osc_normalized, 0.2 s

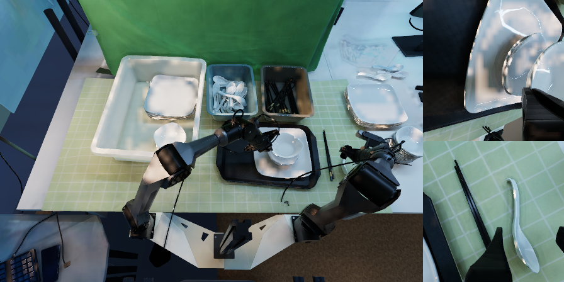R 256 -520 74, 38 -18 -91, -43 -90 -1, 69. L 277 -175 111, 10 -58 -81, 29 -76 58, 4. Camera -136 46 925, 47 1 -88, 2 -100 0

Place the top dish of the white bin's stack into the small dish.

[0.000, 0.000, 0.000, 0.000, 0.000, 0.000, -0.41, -0.002, -0.003, -0.011, 0.004, -0.002, 0.000, 1.00]
